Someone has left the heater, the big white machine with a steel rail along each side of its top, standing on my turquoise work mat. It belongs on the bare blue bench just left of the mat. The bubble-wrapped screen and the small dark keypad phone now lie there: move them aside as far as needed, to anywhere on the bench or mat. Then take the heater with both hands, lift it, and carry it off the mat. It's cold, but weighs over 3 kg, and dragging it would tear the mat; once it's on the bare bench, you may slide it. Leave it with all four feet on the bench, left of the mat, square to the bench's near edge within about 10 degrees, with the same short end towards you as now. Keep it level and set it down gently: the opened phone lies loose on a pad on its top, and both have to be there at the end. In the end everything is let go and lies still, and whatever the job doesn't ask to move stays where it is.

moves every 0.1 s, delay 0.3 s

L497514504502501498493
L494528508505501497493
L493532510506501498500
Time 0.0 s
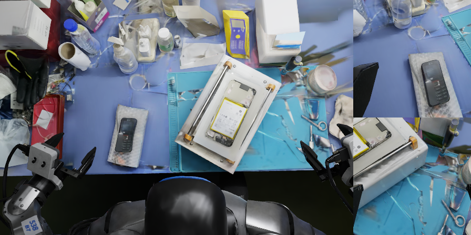C583 R565651254466562571591503541082e576644191 L432654252533559573592496461082e422650188

L497534511506503499500
L497536512506503499500
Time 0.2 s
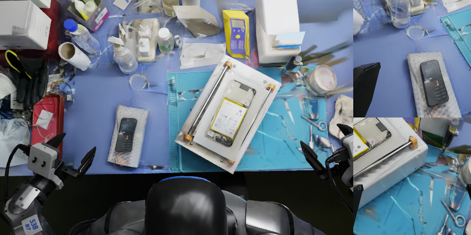C583 R565651254466562571591503541082e576644191 L432657253535557574592494462077e424652187

L497533511506503499500
L498534510504502500500
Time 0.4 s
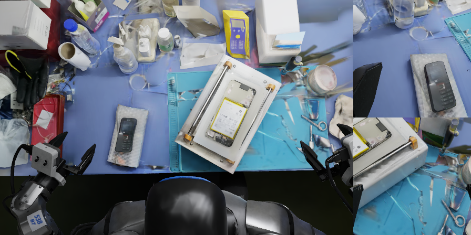C583 R565651254466562571591503541082e576644191 L430662254535554576592493463075e426656185

L500536509504500500500
L501534508503500500500
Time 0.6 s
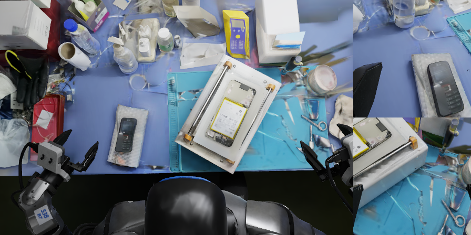C583 R565651254466562571591503541082e576644191 L429669256537550578592492461075e429661183

L506534506501498502500
L509533505498496504500
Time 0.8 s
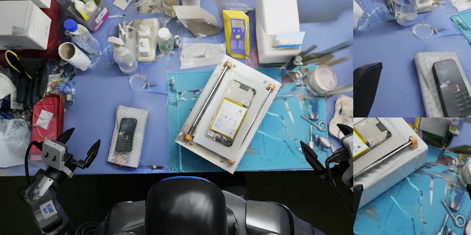C583 R565651254466562571591503541082e576644191 L428676257538548579592491461075e431665183

L512529503498496504500
L516518501496496506500
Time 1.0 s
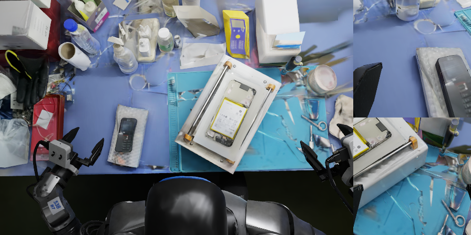C583 R565651254466562571591503541082e576644191 L428682258537547580592491463075e433668183

L517510498495495506500
L518506496494495506500
